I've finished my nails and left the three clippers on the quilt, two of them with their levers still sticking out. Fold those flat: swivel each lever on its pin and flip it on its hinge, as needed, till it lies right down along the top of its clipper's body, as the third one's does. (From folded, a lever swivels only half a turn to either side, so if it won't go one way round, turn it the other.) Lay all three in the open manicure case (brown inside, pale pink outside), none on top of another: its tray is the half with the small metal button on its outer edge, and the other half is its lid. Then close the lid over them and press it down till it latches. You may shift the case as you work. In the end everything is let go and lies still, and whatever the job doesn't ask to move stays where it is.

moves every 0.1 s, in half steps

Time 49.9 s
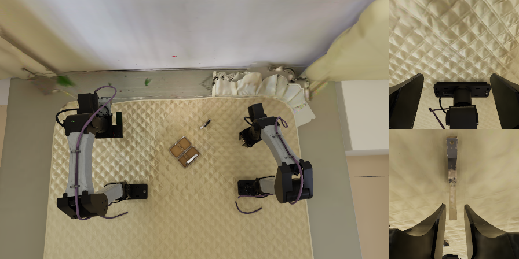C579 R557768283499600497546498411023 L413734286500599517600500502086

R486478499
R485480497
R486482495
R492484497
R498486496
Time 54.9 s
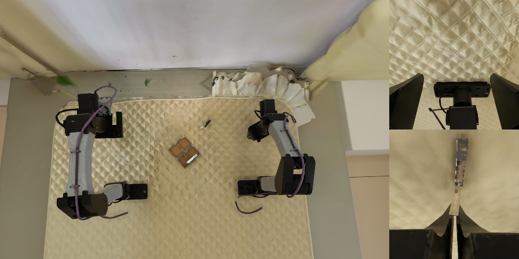C579 R567771290500600500546501411003 L413734286500599517600500502086

R510544500
R510546497
R510540497
R508534499
R508528499
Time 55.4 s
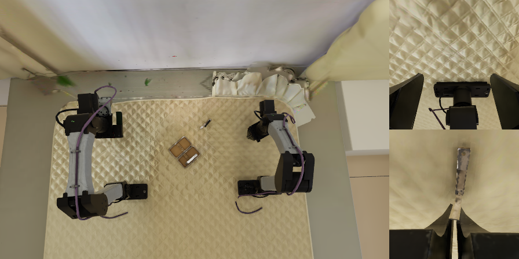C579 R567773290500600501546501411003 L413734286500599517600500502086

R508528496
R508526496
R506526495
R508526493
R508526493
R506526495
R508526493
R508526493
R508526493
R508526493
R508526493
R506522495
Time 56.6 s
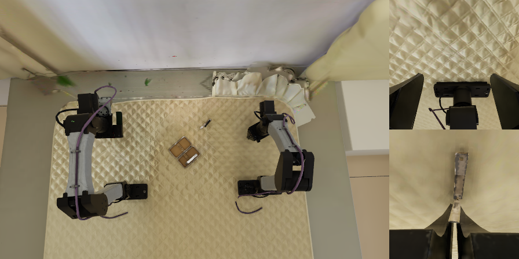C579 R568775289500600500547500411003 L413734286500599517600500502086

R503514500
R502506504
R500504503
R500504503
R500504503
R500504503
R500504503
R500504503
R500504503
hold
R502488501
R502472501
R502450501
R502426504
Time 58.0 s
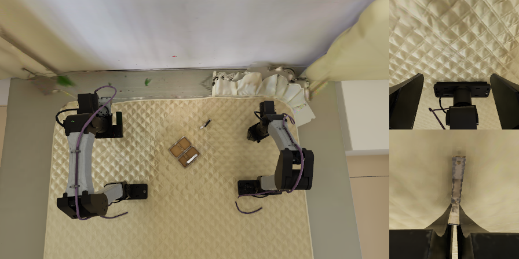C579 R568775289500600499547499412003 L413734286500599517600500502086

R504412505498500506500
R508404503495500511500
R514422498486498522500
R513438492478494533500
R513458489471490543500
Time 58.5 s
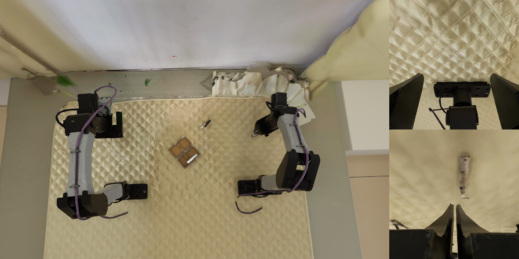C579 R575765295494600498546501411003 L413734286500599517600500502086

R508472489467488548500
R501476488470486548500
R495476489477488545500
R489482487484490535500
R485488487487494528500
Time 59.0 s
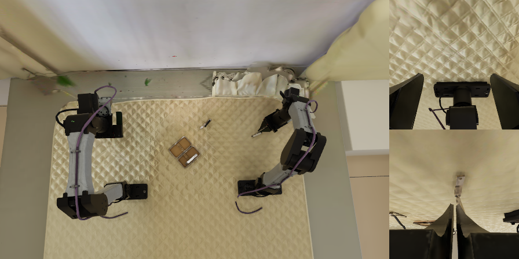C579 R580769296475596484550499413003 L413734286500599517600500502086

R484494488490496520500
R488500493491498516500
R491506499493500512500
R495508504497502510500
R492502507500502510500
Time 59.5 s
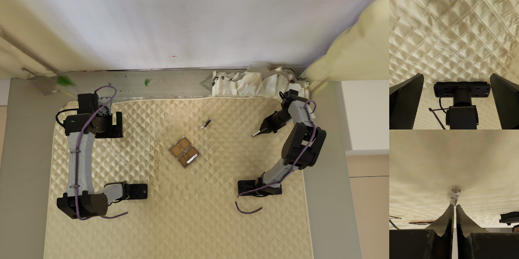C579 R580774295472594480552497415003 L413734286500599517600500502086

R492500507500502510500
R490502503499502509500
R489502502499502509500
R488500499499502509500
R487502498499502509500
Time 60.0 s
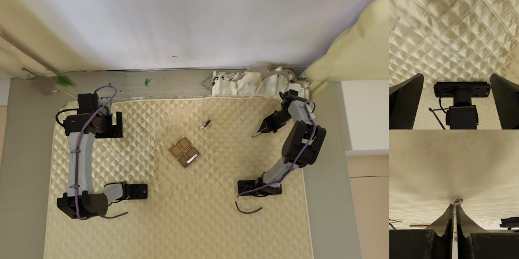C579 R581776296472594481552498415003 L413734286500599517600500502086

R487508498497502510500
R487510498499502509500
R487510498497502508500
R488510499497502508500
R487510498497502508500
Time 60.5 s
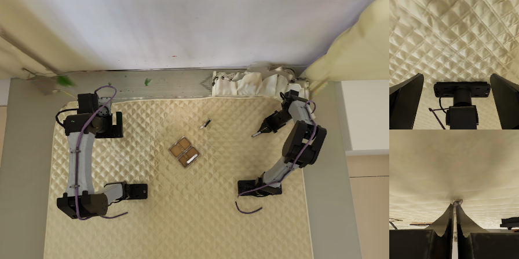C579 R581776296470594481552499415003 L413734286500599517600500502086

R487508498498502506500
R487508498496502505500
R488510496496502505500
R490510497496502505500
R490510497496502505500
R487494498496502505500
R487478498
R488462496500502500500
R488446496504504495500
R488440496509504484505
R485436494516506475505
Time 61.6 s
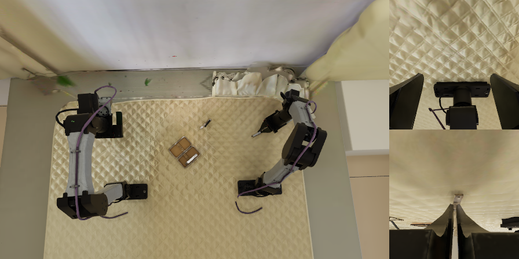C579 R581773296474595484552500414004 L413734286500599517600500502086

R484444491519506467518
R489456495521510461516
R493474500520510465528
R496488502518512469519
R501506506515510476529
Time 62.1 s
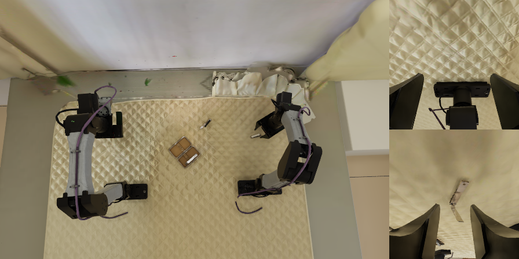C579 R578770294494600494551498414043 L413734286500599517600500502086

R501516508512510484518
R502510511510508490511
R498508513509506494500
R496508512507504498500
R492510507
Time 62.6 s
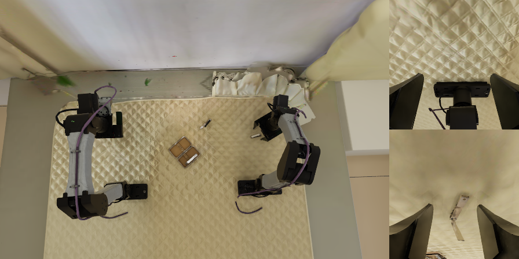C579 R579775295500600499549499413057 L413734286500599517600500502086

R492510504
R492508501
R493508500
R493510500
R491516499
R492518497
R491518496
R492518497
R492518497
R491518496
R491518496
R492518497
R492518497
R492518497
R492502497
R492486497
R491462496
R491440499498504503500
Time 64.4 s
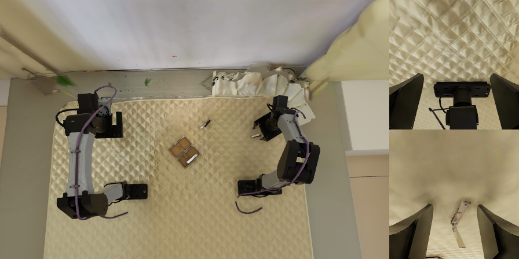C579 R580776295500600499549499413057 L413734286500599517600500502086

R488426496496510509500
R485416494493514517500
R476422485488522526500
R470430476483528537500
R461438472481532546493
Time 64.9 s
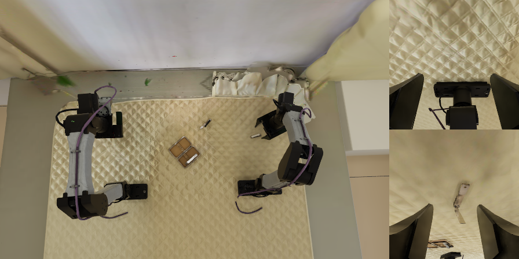C579 R580769295491600495542499409056 L413734286500599517600500502086

R457444471481534550493
R454450474481532550487
R455454477482530549491
R460460483486524539486
R464464488489520532491
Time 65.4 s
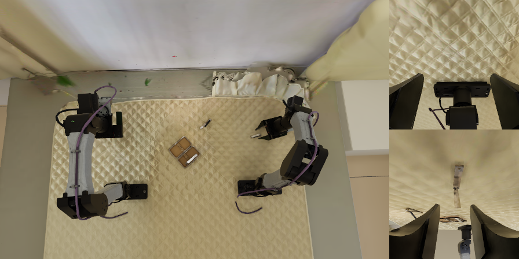C579 R577766292470595493527502404036 L413734286500599517600500502086

R468470489490514525485
R471476486489510519490
R475480484488508516476
R476480485489508515481
R477480483489508515490
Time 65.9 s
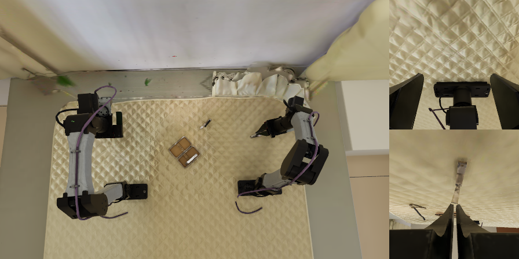C579 R576766292466594494525503403003 L413734286500599517600500502086

R477480483488508513500
R479480485488508513500
R477480483488506513500
R479480485488506513500
R479478485491506513500
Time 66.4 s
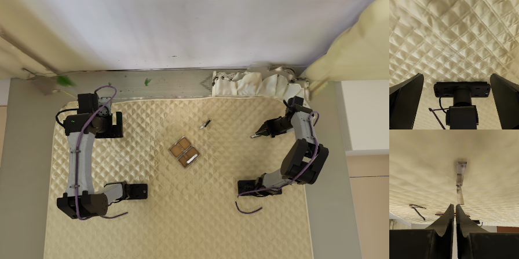C579 R576766292466594493525502403002 L413734286500599517600500502086

R479478485491506513500
R479476485491506513500
R479476485491506513500
R479476485491506513500
R479476485491506513500
R479476485491506513500
R481478486490506510500
R487482488491506509500
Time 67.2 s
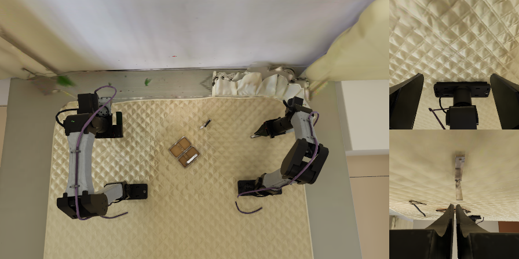C579 R574765291462592492523501403002 L413734286500599517600500502086

R491486491495504504500
R495488494
R496488495
R496488495
R496488495
R496488495
